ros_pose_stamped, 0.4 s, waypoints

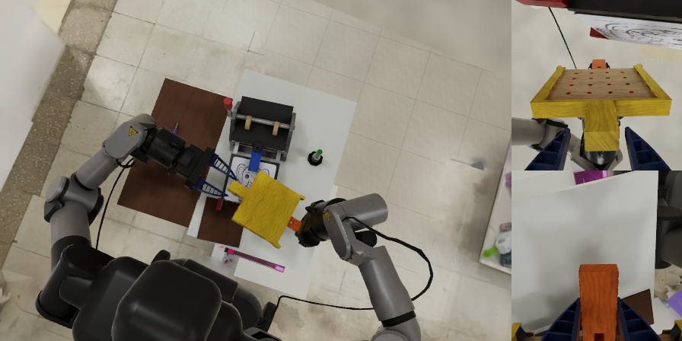R 319 -204 128, -16 22 -96, -98 7 18, 29. L 339 16 168, -10 -97 -22, 98 -6 -19, 47. Camera 228 -119 1245, 16 8 -98, 41 -91 0
right_pose: {position: {x: 0.3187, y: -0.2037, z: 0.1280}, orientation: {x: -0.668, y: 0.731, z: 0.137, w: 0.015}}
right_gripper: {position: 0.0290}
left_pose: {position: {x: 0.3395, y: 0.0156, z: 0.1682}, orientation: {x: 0.525, y: 0.578, z: -0.503, w: 0.370}}
left_gripper: {position: 0.0470}

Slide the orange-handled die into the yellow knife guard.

right_pose: {position: {x: 0.2975, y: -0.2135, z: 0.1339}, orientation: {x: -0.501, y: 0.860, z: 0.091, w: 0.030}}
right_gripper: {position: 0.0000}
left_pose: {position: {x: 0.3519, y: 0.1254, z: 0.1703}, orientation: {x: 0.488, y: 0.729, z: -0.349, w: 0.328}}
left_gripper: {position: 0.0395}
